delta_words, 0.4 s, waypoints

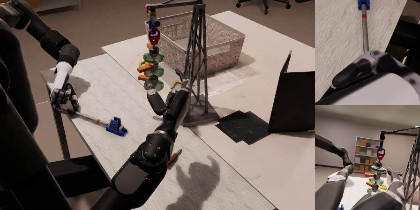R 6 431 728, -45 -35 82, 89 -14 43, 72, tips 6 78 173, 7 165 178, -12 101 122, -23 102 121, -37 101 123. L -285 671 908, 52 78 -34, -55 0 -84, 8, tips 29 115 161, 30 150 165, 30 111 106, 50 114 101, 65 118 97. Camera 683, -1 58 82, 100 1 0

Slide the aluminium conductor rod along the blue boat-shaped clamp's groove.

R right 0 tipaway 0 open 6t500500500i500500500m500500500 L right 61 near 36 tipaway 0 close 8t500500500i500500500m500500500
